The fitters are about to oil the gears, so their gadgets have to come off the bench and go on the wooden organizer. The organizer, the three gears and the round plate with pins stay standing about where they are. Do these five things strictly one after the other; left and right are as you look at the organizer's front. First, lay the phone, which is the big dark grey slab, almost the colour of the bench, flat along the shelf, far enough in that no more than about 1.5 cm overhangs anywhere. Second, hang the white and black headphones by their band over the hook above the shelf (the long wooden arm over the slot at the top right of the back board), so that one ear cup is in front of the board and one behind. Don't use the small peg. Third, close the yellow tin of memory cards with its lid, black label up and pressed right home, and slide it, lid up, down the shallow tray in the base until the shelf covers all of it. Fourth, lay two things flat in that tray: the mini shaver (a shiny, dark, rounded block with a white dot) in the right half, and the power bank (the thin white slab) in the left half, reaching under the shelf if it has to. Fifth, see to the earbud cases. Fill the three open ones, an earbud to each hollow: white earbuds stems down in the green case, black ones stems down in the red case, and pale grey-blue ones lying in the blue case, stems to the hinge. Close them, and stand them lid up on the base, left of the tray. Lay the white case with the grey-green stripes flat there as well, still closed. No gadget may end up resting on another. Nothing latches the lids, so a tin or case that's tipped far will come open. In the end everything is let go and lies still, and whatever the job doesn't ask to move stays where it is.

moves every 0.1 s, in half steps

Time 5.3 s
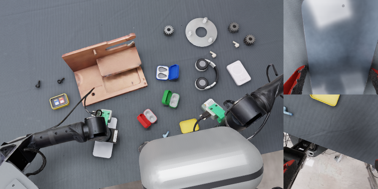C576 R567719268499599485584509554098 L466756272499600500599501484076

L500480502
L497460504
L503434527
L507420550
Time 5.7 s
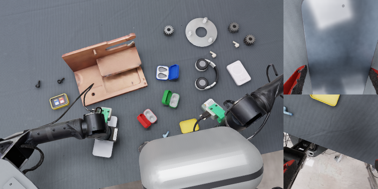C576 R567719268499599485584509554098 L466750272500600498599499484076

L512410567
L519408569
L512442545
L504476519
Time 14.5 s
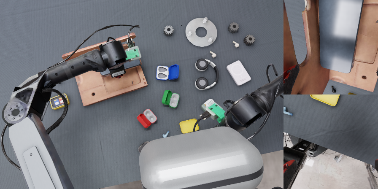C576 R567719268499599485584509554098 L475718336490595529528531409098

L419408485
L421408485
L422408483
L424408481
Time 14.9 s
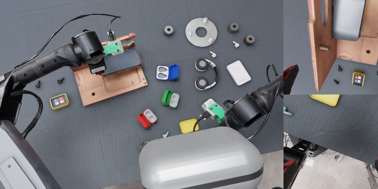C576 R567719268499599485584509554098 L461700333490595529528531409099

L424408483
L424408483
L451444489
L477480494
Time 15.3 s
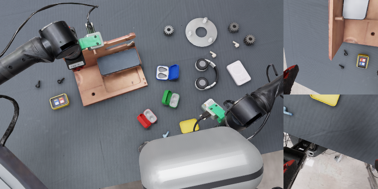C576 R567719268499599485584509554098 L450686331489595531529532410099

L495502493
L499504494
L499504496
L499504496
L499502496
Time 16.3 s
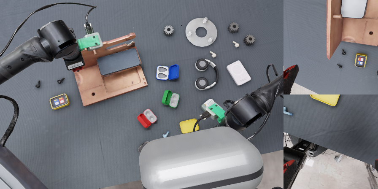C576 R567719268499599485584509554098 L448688331490596527534529410099

L394598502478442477500
L354632486472424474500
L339642467472418478500
L356626454474428485500
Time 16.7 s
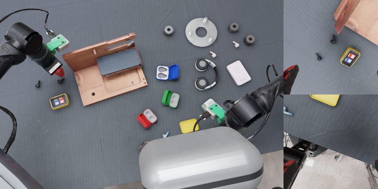C576 R567719268499599485584509554098 L421713327497600505576506435099

L404582461483454491500
L458532484495480495500
L492502500
L503496505
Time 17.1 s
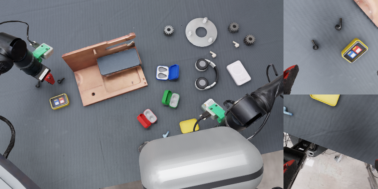C576 R567719268499599485584509554098 L412721323500600499585500447099

L501496504
L501498504
L503496505
L501496504
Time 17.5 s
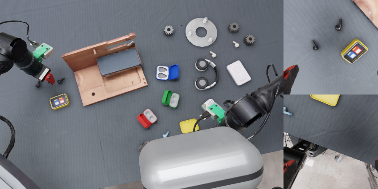C576 R567719268499599485584509554098 L412721323500600500585500448099

L502498502
L500498502
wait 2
R497502506
R490506520
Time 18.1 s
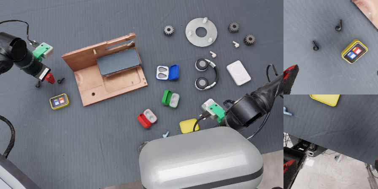C576 R567720269499599485584509554098 L412721323500600500585500448099

R482510541502498502500
R474516562501498504500
R470522582501498504500
R471528600503498505500
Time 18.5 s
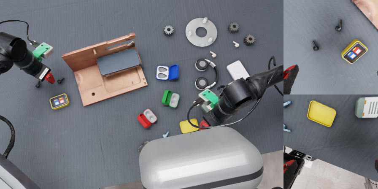C576 R562723283497599487582510557098 L412721323500600500585500448099

R476532614505498505500
R487536622506498503500
R498540628506498501500
R509542632506496501500
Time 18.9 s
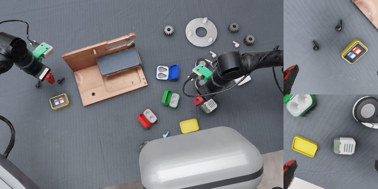C576 R561730308495599491579509561098 L412721323500600500585500448099

R522542628508496500500
R536540623509498498500
R544538612507496497500
R550536601507498495500
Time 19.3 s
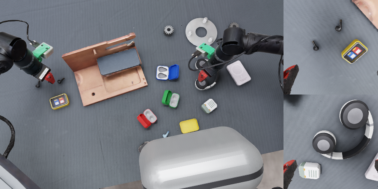C576 R568737333497600497576505565098 L412721323500600500585500448099

R551532585505498495500
R544526566503498494500
R534520547503498496500
R517514526
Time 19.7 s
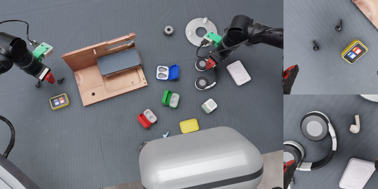C576 R577741345500600499575501566098 L412721323500600500585500448099

R504508509
R498504502
R496504501
R498504500
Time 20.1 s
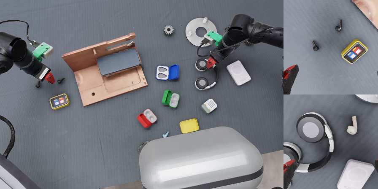C576 R577741346500600499575501566098 L412721323500600500585500448099

hold
hold
hold
hold
R500510500500500500460
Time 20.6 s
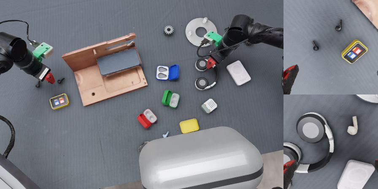C576 R577742346500600500575501567092 L412721323500600500585500448099

R498518498500502500460
R499524496500502500460
R499526496500502500463
R499524496500502500476
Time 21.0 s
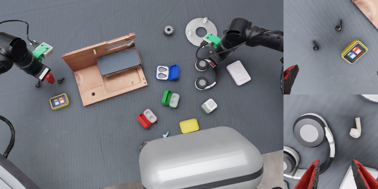C576 R577746345500600500575500567034 L412721323500600500585500448099

R499524496500502500491
R498524498
R499524496
R499522496
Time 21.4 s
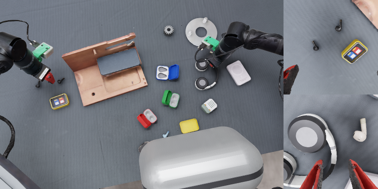C576 R577750345500600500575500566029 L412721323500600500585500448099

R498520498
R500520500
R500518500
R500518498
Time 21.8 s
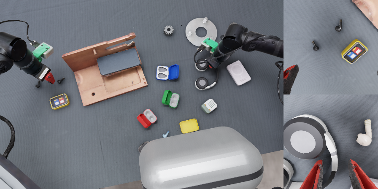C576 R577754345499600500575500566029 L412721323500600500585500448099

R500518500
R500512500
R498506498
hold
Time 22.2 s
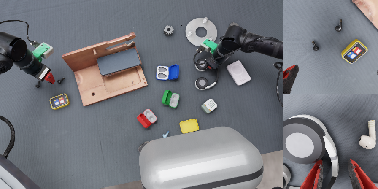C576 R577756345500600500575500566029 L412721323500600500585500448099

hold
R500500500500500500471
R500500500500500500471
R500500500500502500485
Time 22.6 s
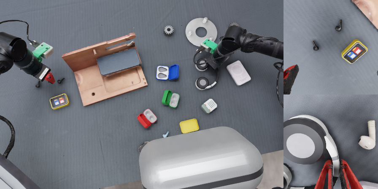C576 R577756345500600500575500566007 L412721323500600500585500448099

R500500500498502500493
R500500500498500500493
R500500500500500500493
R498478500
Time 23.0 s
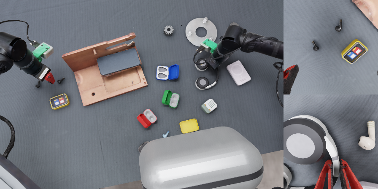C576 R577756345500600500575500566007 L412721323500600500585500448099

R498456500
R475432501
R457410510
R439400511
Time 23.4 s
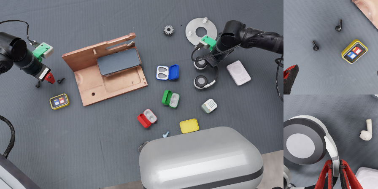C576 R572745344500600498576501565007 L412721323500600500585500448099

R427396510
R423396510
R424396512
R425396510
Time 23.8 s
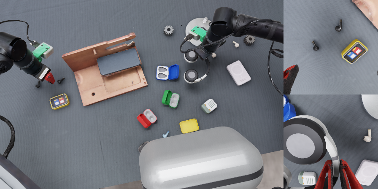C576 R559728344500600498576501565007 L412721323500600500585500448099

R425394508
R425394508
R425394508
R450430507504514499493
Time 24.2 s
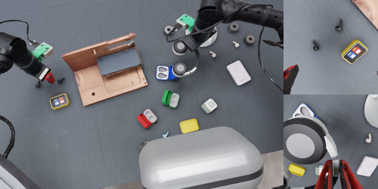C576 R546711345500600499577501563007 L412721323500600500585500448099

R477466506504530499493
R496488501500546500493
R504494503500560500493
R506494503500566500493
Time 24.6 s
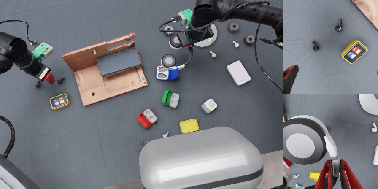C576 R544709345500600500595500531007 L412721323500600500585500448099

R506494503500564500493
R506494503500564500493
R506494501500564500493
R506494501500564500493
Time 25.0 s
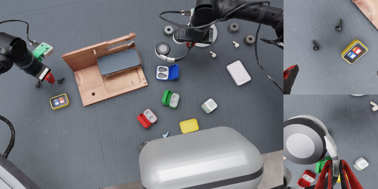C576 R544709345500600499598500482007 L412721323500600500585500448099

R506494501500564500493
R506494501500552500493
R506494501500538500493
R506494501500520500493
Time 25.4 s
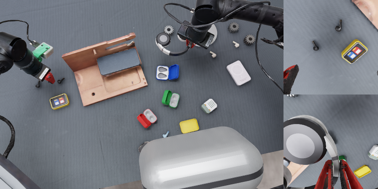C576 R544709345500600499587500450007 L412721323500600500585500448099

R506494501
R504494501
R504494501
R504494501
R504494501
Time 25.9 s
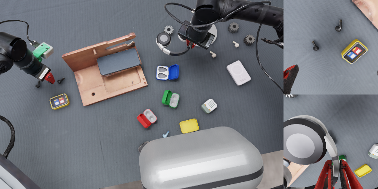C576 R544709345500600499586500449007 L412721323500600500585500448099

R504494503
R502496502
hold
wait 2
R491500496497504504493
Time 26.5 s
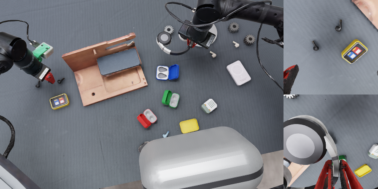C576 R544708345500600499586500449007 L412721323500600500585500448099

R468504488490516512493
R437506476477534524493
R406504468465550532493
R379500463454560538493
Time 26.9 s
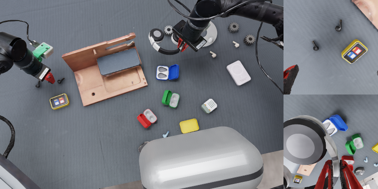C576 R532707341479596483566501425007 L412721323500600500585500448099

R362488467445570540493
R357472481440578539493
R362460496434578536493
R371454512432576534493
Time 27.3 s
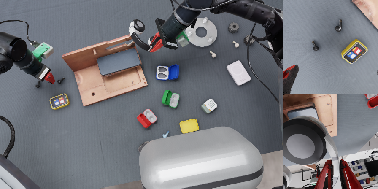C576 R505699339440574468518473405007 L412721323500600500585500448099

R389454526434570528493
R411460530443556524493
R434470528456542518493
R458486516471526511493
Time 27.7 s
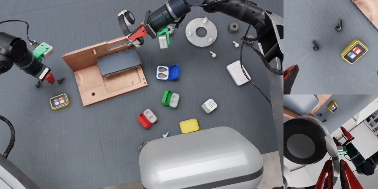C576 R490690345419552472490441420007 L412721323500600500585500448099

R479498504489510504493
R490504498
R494504499
R494504499
R494504497
R494504497
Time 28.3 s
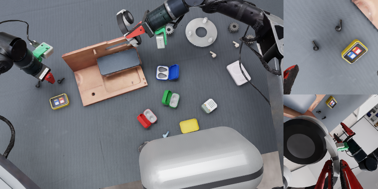C576 R489690346418550473488439422007 L412721323500600500585500448099

R494504499
R496504499
hold
hold
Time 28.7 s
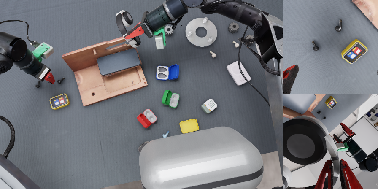C576 R488691345418550472489438422007 L412721323500600500585500448099

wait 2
R500508500499502506493
R500516500496502509493
R500522498496502509493
R502526500496504509493
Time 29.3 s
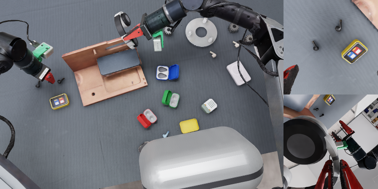C576 R487693345415545473491437423007 L412721323500600500585500448099

R504526503496506509493
R504524503496504509493
R504522501496504509493
R502524502494504509493
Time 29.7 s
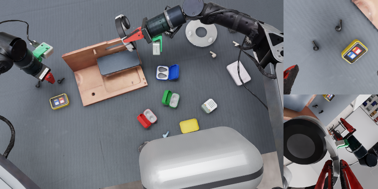C576 R486697345411538475494435425007 L412721323500600500585500448099

R502524502496504509493
R496524499496504509493
R496522497496504511493
R496524497496502509493
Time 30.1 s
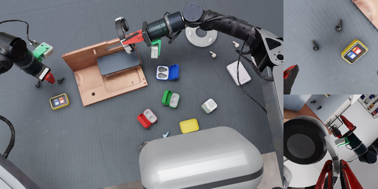C576 R485700345408531476497433426007 L412721323500600500585500448099

R498526498494504509493
R498524500494504509493
R499524494496502511493
R499524494495502513493
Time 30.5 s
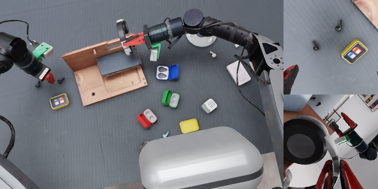C576 R485704346405523478500431427007 L412721323500600500585500448099

R497524493495502513493
R497526495495502513493
R495524493493502515493
R494524491493500515493
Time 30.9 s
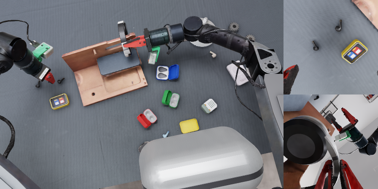C576 R485709347403513481505430429007 L412721323500600500585500448099

R494524489495500513493
R492522488495500513493
R492522486495500515493
R492522488495500515493
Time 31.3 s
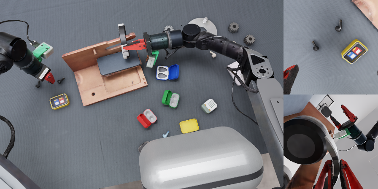C576 R485712347402504483509430429007 L412721323500600500585500448099

R494522489496498509493
R494520489
R494512489
R496510491
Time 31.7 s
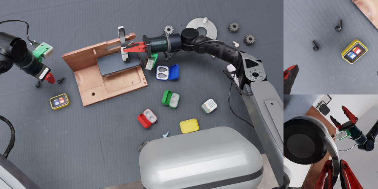C576 R484716346401501483511429430007 L412721323500600500585500448099

R498506491
R499502494
R499502494
R499502494
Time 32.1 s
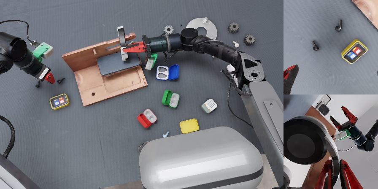C576 R484716346401500483512429430007 L412721323500600500585500448099

R499502494500498500514
R499502494
R499502496
R501502496498500500492
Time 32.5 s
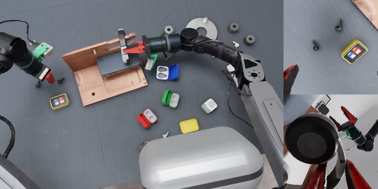C576 R484716346402500483512429430018 L412721323500600500585500448099

R501502496498500500491
R502502498500500500494
R502502502
hold
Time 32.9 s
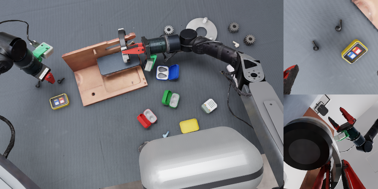C576 R483716345402500482513429431011 L412721323500600500585500448099

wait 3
R502500500500500500506
R502500500500500500506
hold
hold
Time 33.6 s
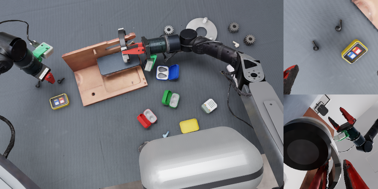C576 R483716345402500482513429431016 L412721323500600500585500448099

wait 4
R512498502
R523496506
R529496508
R529494508
